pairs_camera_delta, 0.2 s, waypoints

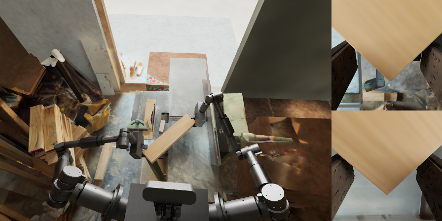R 212 87 1336, -16 52 84, 4 -84 54, 50. L -145 276 1210, 26 55 80, -3 83 -56, 51. Camera 1253, 1 -54 -84

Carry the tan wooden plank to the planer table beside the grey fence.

R: position x=+2 y=-5 z=+2 rotation rx=-0.5 ry=-1.4 rz=-2.1 grip=-7 | L: position x=+16 y=+3 z=-3 rotation rx=+0.0 ry=-0.7 rz=-2.0 grip=-6
